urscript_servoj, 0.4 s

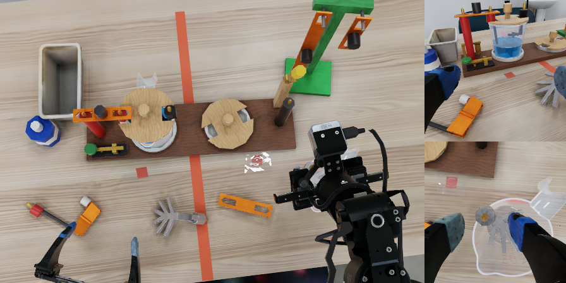R joints -18 12 6 115 13 4 -66, 237 -195 115, 50 2 -87, 7 -100 1, 41. L joints 26 -13 0 58 10 -15 -67, 184 154 94, 92 -39 6, -38 -92 -6, 93. Camera 132 -15 817, 24 -4 -97, -15 -99 0
servoj([-0.3155, 0.2161, 0.1066, 1.9990, 0.2336, 0.0679, -1.1436]) # right
rq_move(144) # right
servoj([0.4624, -0.2277, -0.0082, 1.0082, 0.1743, -0.2615, -1.1771]) # left
rq_move(0) # left

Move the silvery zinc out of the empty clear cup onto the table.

servoj([-0.2892, 0.2134, 0.0901, 1.9186, 0.2228, 0.0829, -1.0867]) # right
rq_move(255) # right
